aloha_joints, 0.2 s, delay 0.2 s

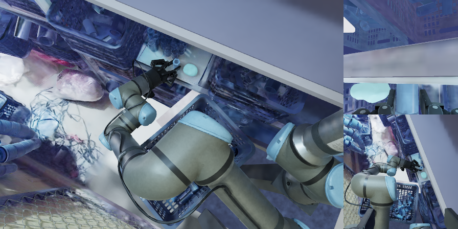R joints -2 -73 -34 -161 62 87, 263 -94 949, 48 0 -87, 0 -100 0, 88. L joints -95 -158 -77 -52 19 -72, 650 -264 121, -17 -93 -34, 98 -18 0, 34. Camera 383 79 1109, 14 -16 -98, -77 -64 0
[-1.656, -2.754, -1.349, -0.915, 0.334, -1.255, 0.39, -0.037, -1.272, -0.590, -2.813, 1.089, 1.519, 1.00]

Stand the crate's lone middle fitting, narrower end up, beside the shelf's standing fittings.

[-1.649, -2.741, -1.352, -0.945, 0.337, -1.235, 0.52, -0.037, -1.272, -0.590, -2.813, 1.089, 1.519, 1.00]
